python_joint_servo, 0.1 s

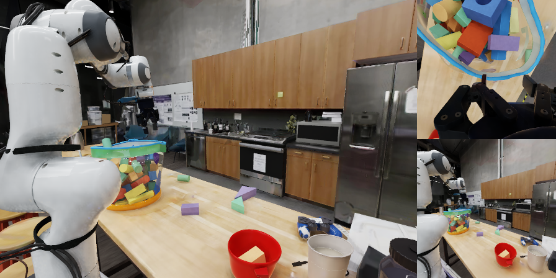R joints 28 2 2 -102 -4 111 113, 533 291 343, 13 -1 -99, 98 13 13, 66. Camera -175 -472 459, 84 51 -16, 51 -86 -3
arm.servo_j([0.496, 0.040, 0.031, -1.787, -0.070, 1.938, 1.981])
arm.gripper.move(0.066)

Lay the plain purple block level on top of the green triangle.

arm.servo_j([0.460, -0.042, 0.001, -1.896, -0.025, 1.941, 1.831])
